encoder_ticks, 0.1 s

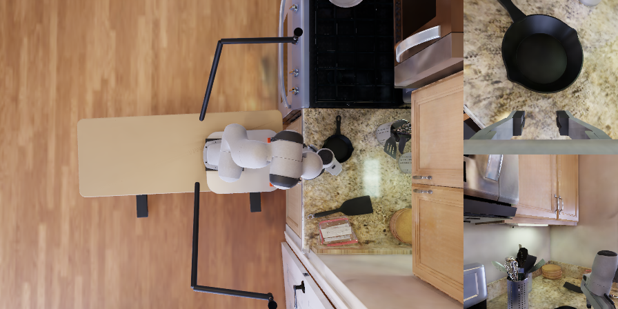R joints -8 23 -3 -145 -43 182 30, 473 -25 68, 22 -3 -97, 72 -66 19, 39. Camera -6 -58 1995, 0 3 -100, 100 1 0
1959,2314,2018,399,1562,4115,2384,39

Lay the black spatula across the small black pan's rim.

1686,2279,2242,378,1682,4041,2228,40
